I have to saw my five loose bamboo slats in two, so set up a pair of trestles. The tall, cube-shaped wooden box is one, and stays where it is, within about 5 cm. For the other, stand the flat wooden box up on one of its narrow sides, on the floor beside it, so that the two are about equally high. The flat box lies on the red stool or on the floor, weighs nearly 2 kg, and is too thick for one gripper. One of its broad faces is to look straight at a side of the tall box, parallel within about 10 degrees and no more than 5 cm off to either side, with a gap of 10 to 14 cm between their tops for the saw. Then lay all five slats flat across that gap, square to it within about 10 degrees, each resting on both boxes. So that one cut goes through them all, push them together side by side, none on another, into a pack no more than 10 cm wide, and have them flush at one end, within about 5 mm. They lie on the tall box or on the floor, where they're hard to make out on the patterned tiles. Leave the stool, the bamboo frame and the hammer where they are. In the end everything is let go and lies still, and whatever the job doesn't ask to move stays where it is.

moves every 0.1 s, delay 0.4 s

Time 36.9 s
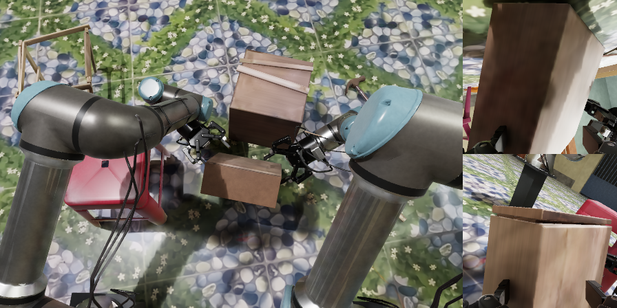C569 R523750330417542462445456571088 L487753342570511429571484568088

R502497501 L495499502
R502497501 L496499502
R502498502 L498499501
R501498502 L499499501
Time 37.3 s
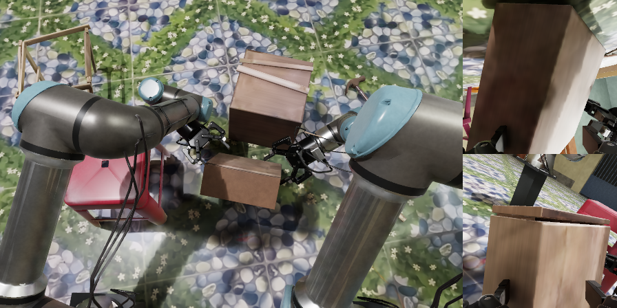C569 R523750330417542462445456571088 L486753342570511429571484568087

R501499501
hold
hold
hold
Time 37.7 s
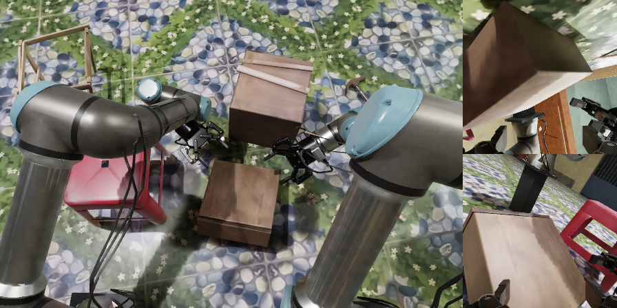C569 R523750330417542462445456571088 L485753342570511429571484568087

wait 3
R501502500500501498500 L500502501502500502500
R503503501500502497500 L500503502504500505500
R506506502500504494500 L499507503507500509500
R509507503501505492500 L498511504511500512500
R512510504501507490500 L497515506514499516500
R514512505502508488500 L496518507516499518500
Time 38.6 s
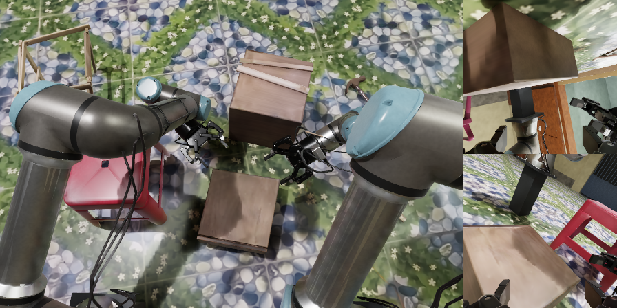C569 R523750330417542463445456571088 L485753343570511430571483568087

R515515505502509486500 L495518507517499519500
R516516505502510485500 L495518506518498520500
R516517505502510485500 L495516505518498520500
R516517505502510485500 L495514504519498520500
